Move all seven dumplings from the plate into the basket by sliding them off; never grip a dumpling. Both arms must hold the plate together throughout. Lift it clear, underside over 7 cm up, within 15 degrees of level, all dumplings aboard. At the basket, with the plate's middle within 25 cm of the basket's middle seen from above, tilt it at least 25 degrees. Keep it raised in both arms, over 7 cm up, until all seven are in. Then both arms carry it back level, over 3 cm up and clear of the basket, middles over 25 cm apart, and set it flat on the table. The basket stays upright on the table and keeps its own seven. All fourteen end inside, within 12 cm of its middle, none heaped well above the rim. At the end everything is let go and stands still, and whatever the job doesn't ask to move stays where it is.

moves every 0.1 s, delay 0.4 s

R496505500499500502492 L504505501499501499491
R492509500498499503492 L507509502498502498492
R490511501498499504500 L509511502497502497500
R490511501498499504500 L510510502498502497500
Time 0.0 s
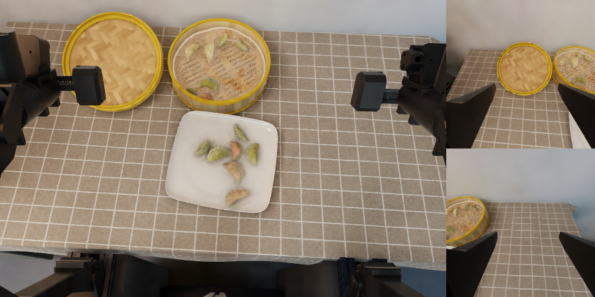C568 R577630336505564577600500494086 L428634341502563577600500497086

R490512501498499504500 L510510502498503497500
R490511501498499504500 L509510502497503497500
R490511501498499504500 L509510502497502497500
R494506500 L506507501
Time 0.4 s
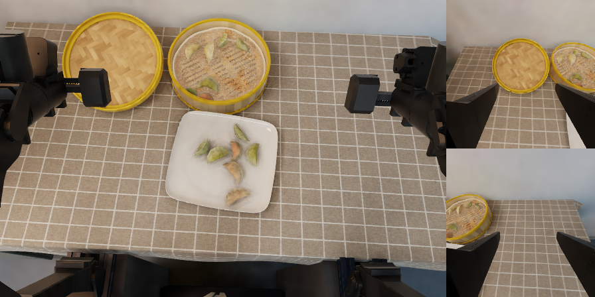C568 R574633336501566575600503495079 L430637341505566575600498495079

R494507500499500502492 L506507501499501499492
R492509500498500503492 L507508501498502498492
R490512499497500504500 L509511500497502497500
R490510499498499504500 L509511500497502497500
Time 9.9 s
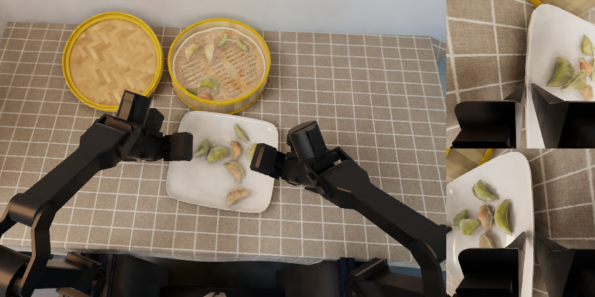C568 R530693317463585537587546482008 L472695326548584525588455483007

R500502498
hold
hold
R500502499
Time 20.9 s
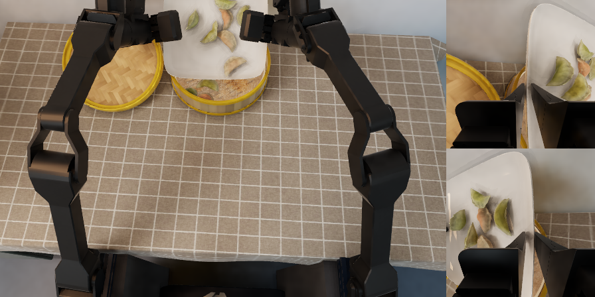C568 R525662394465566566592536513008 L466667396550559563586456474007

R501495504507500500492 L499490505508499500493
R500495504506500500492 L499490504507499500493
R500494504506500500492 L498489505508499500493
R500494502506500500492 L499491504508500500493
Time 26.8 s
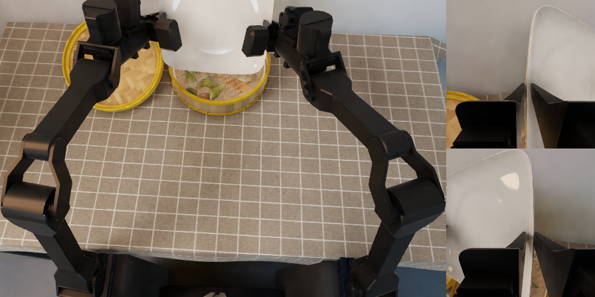C568 R526653388463534586591531527007 L467652392548530582587473459007

R501508492488501501493 L500510492488500501494
R500508491490501501493 L500510491489500500494
R501507490490501501493 L500511490489500500494
R502506488490500501493 L502510489489501501494
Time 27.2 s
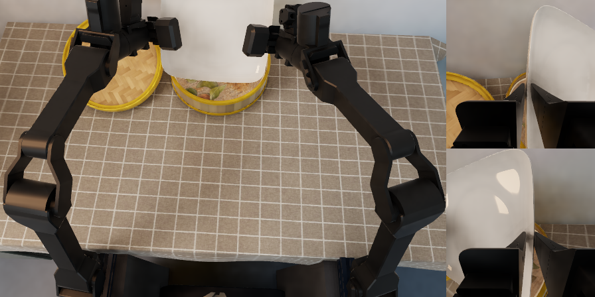C568 R526656385463549579591536520007 L467655389548545575587467464007

R501505489491500501493 L501510490490501501494
R501504489493501501493 L501509489491501500494
R501504488493501501493 L501509488492500500494
R501504486493500500493 L501509487492500500494
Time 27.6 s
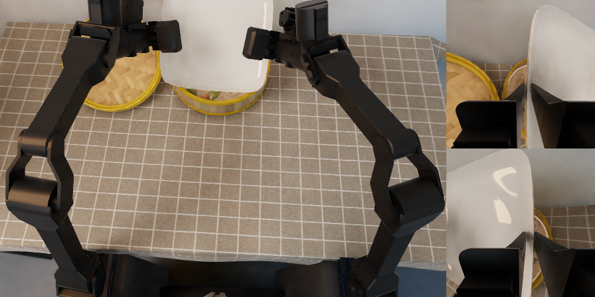C568 R526659381463561570591540513007 L467658385548557567588462470006

R502503486494500501493 L501508486492501500494
R501502486494501501493 L501507486493501501494
R501502489495501501493 L500506490494501501494
R501501489496501501493 L501506489494501500494
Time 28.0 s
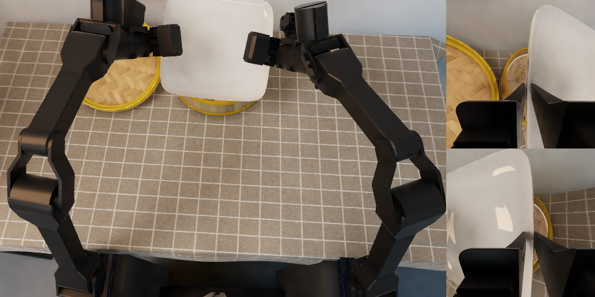C568 R527662375463569562591542507007 L468661380547565559588460474006

R501501488496500501493 L501505488494500500494
R501502486495501500493 L502506486494501501494
R501502485495501500493 L501507486494501501494
R501502485495501501493 L501507485494501500494
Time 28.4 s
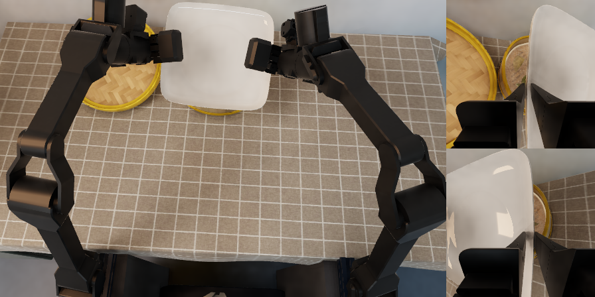C568 R527663370463573557590543503007 L468662375548570553588458476006

R501503485495501501493 L502506485494501500494
R501502486495501501493 L502506485494501500494
R501501489496500501493 L501505488495500500494
R501502489496500501493 L501506488495500500494
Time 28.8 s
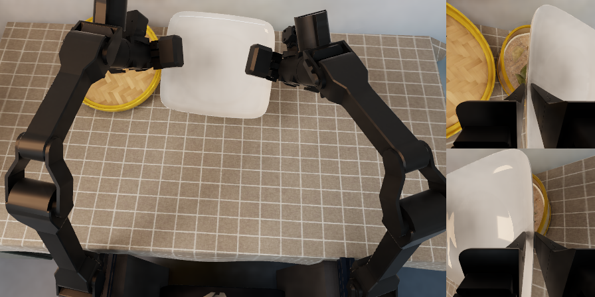C568 R527664364463577552590543499007 L468663370547574548588457479006

R501502487496501501493 L502506487494501500494
R501503485495501501493 L501507485494501501494
R501501486495501501493 L501506486494501501494
R501502486495501501493 L502507485494501500494
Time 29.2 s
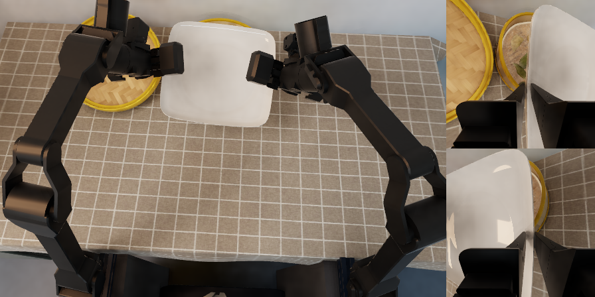C568 R528665360463580548590544496007 L469664366548576544588456481006

R501502486496501501493 L501506485494501500494
R501503485496501501493 L501508485493501501494
R501502488496501501493 L502506488494501501494
R501501489497500500493 L501504488496500500494
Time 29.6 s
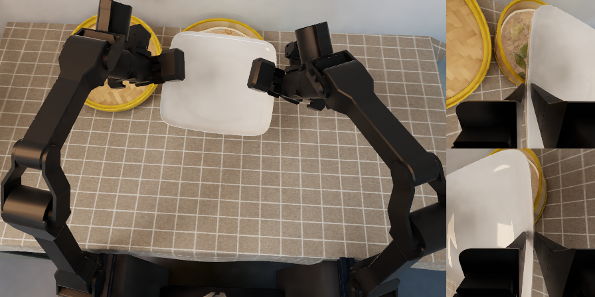C568 R528666354463583542589544492007 L469666360547580538588456483006

R501500488498500500493 L501505487
R501500486 L502504485497501500494
R501501485498501501493 L502505485497501500494
R500501485 L501504486497501500494
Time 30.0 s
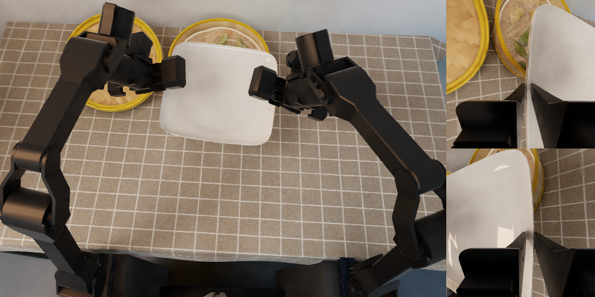C568 R528667349463585538589544489007 L470667355547582532588456485006

R501501485498501501493 L501505485497501500494
R501501485 L502504485
R501501487498501500493 L501505487497501500494
R501500488 L502504487
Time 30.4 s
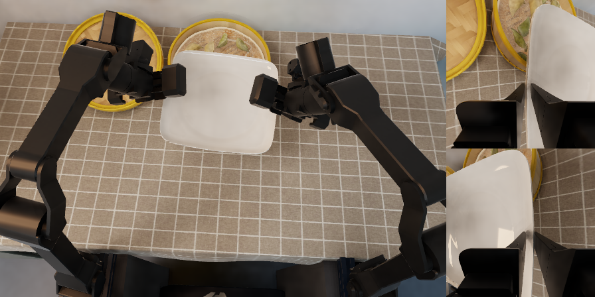C568 R529667343463586536589544487007 L470668350547583530588455485006

R500499487 L502502486
R500499485500501501493 L501502485
R501499485 L501502485
R501499485 L502503485
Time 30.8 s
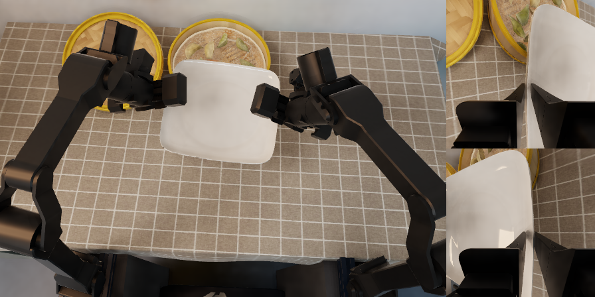C568 R529668338463586534589544485007 L470668345547584527588455485006

R501499485 L502502486499501500494
R500499486 L502502486
R500499488501501500493 L501502488
R500501488 L501505488
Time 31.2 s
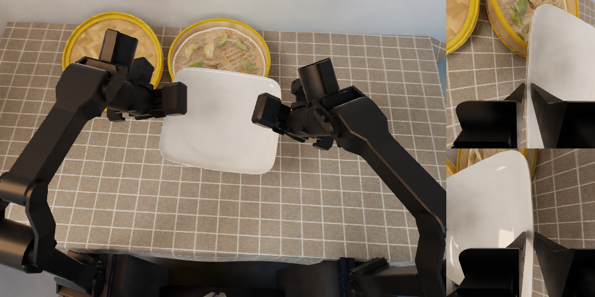C568 R530668332463586534588544484007 L471668339547584527588455485006

R500505488 L501509487
R500507487500501501493 L501509487499501500494
R500506487 L501510487
R500506487 L502509488
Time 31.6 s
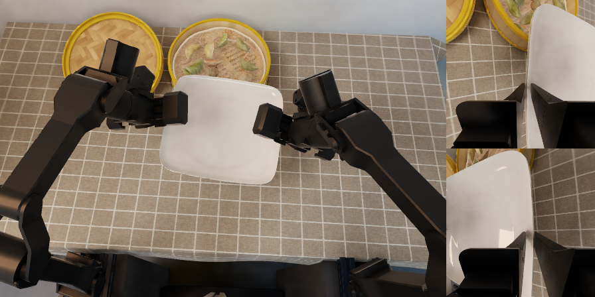C568 R530668326464586535589544484007 L471668334547584527588456484006

R500506488 L502509488
R500506488 L502509487499501500494
R500503492 L501507491
R500506496500501501493 L501510495
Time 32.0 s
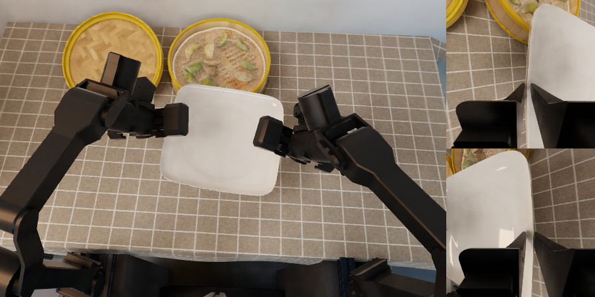C568 R530670321464586535588544483007 L472671330547584526588456484006

R499510497 L501513496
R499514497 L501516496
R499513497 L500517496
R499513497 L500517496
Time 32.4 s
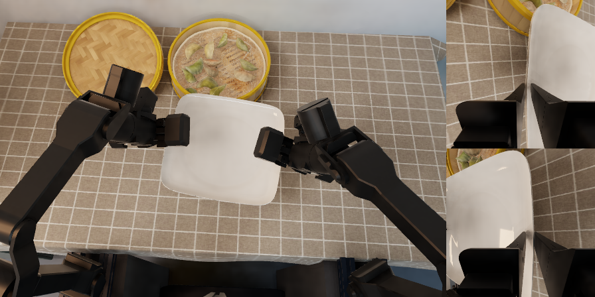C568 R531673317464586536588544483007 L472673326547584526588456483006

R499513497 L501516496
R500513497 L501515496
R499510498 L500513497
R500510499 L500512498
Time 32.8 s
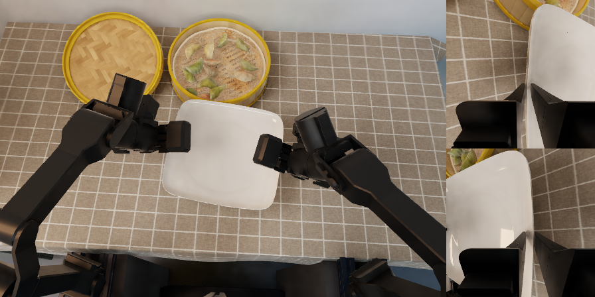C568 R531678315464586536588544482007 L472679325547584526588456483006

R499509500 L500512499
R499508501 L500512500
R498507501 L500511500
R499506500 L500509499
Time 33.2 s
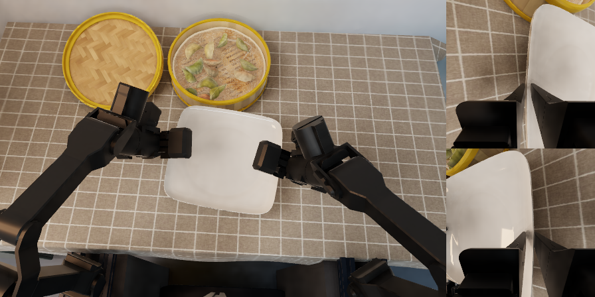C568 R531683314464586536588544482007 L472684323547584526588456483006

R499506500 L500509499
R499505501 L500508499
R499505501 L500508499
R499504501 L500507499
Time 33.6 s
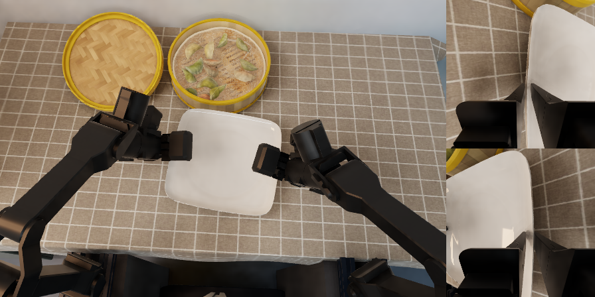C568 R531686314464586536588544482007 L472688324547584526588456483006

R499504500 L500506499
R499504500 L500506499
R499504500 L500507499
R499504500 L500507499
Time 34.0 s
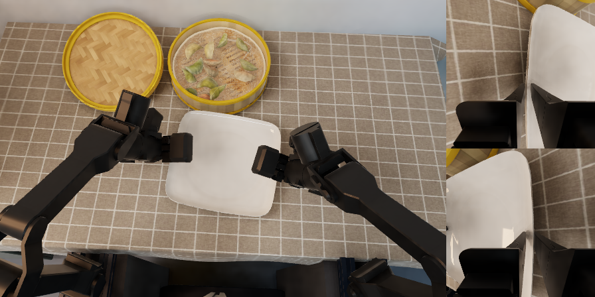C568 R531689314464586536588544482007 L472690324547584526588456483006

R499504501 L500506499
R499503501 L500505499
R499502501 L500506499
R499502500 L500506499
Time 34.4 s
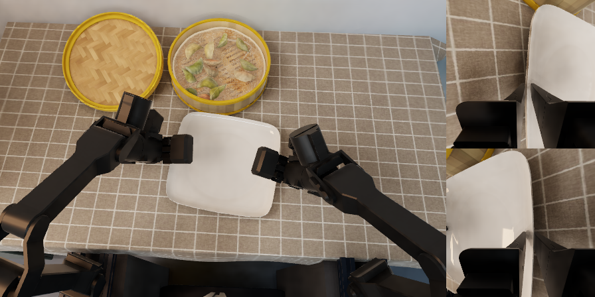C568 R531691314464586536588544482007 L472692324547584526588456483006

R499503500 L500507499
R499504500 L500507498
R499503500 L500505499
R499502499 L500503499
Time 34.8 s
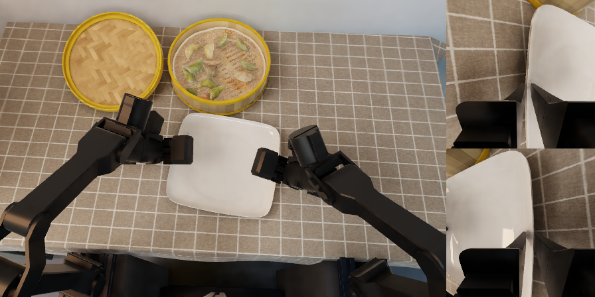C568 R531692314464586536588544482007 L472693324547584526588456483006

R500502499 L500503498
R499502499 L500502498
R499502499 L500503498
R500503499 L501503498
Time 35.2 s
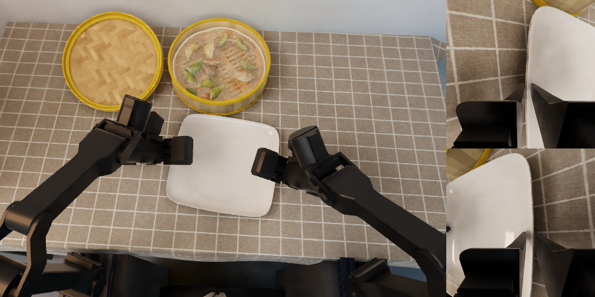C568 R531692315463585537588545483007 L472694324547584527588456483006

R499502499 L501503498
R500502499 L501502498
R500502499 L500502498
R500502499 L501503498
R500502499 L501502498
R500502499 L500503498
R500502499 L501502498
R499502498 L501502498
R499502499 L500503498
R500502499499500500521 L500502498499501499522
R500502499499500500521 L500502498499501499522
R500503499499500500518 L501503497499501500519
L499503498
L499503499
L499503499
L498503499
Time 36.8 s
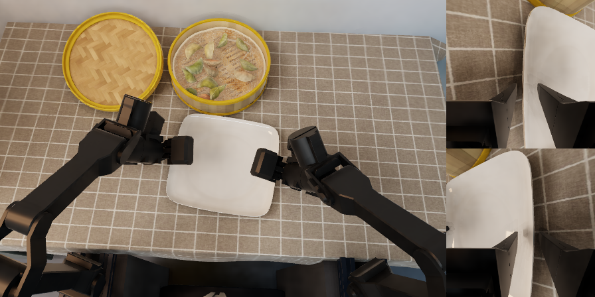C568 R530693314463585537587545483028 L473694324549583526587454482029

L498504498
R502495500500500500505 L496499498498500501505
R505489499500500499505 L494493498498500501505
R506486499 L493489500
R507486499 L493488500
R507486498 L493488500
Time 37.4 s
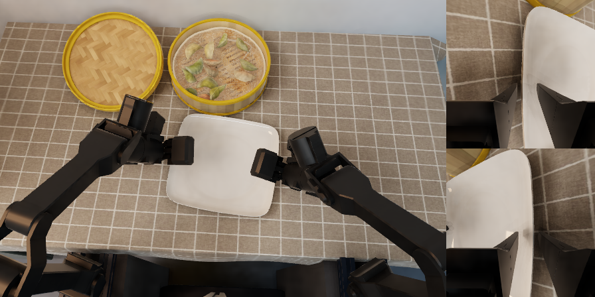C568 R531693314463585536587545483028 L473694324549583526587455482028

R506486499 L493488500
R506487499 L494489499
R503486499 L497488499
R501485500 L499488499
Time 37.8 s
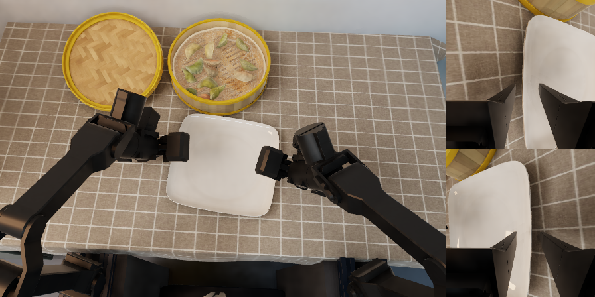C568 R533688314464586536588545482032 L471689324548584525587455482032

R500484500 L499486499
R500485500 L499486499
R500485500 L499487498
R500484501 L500487499
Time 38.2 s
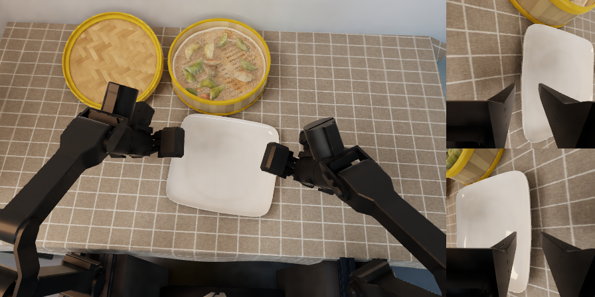C568 R535682313463586536588545482032 L469683324548584525587455482032

R501484500 L500487499
R500486500 L500488499
R500492500 L499494499
R500497500
